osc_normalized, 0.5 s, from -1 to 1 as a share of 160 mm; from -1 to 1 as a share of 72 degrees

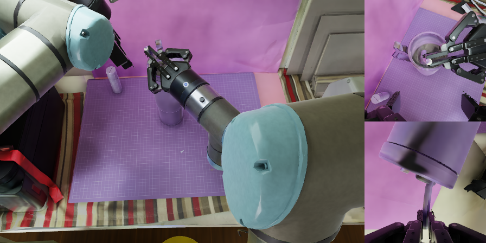R 527 57 313, 77 64 0, -59 71 -39, 9. L 504 119 338, 13 -27 -95, -91 -42 -1, 87. Camera 8 -32 843, 52 2 -85, 0 -100 -2

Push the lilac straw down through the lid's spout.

[0.001, 0.001, -0.030, -0.004, -0.001, 0.000, 0.30, 0.000, 0.000, 0.000, 0.000, 0.000, 0.000, -1.00]
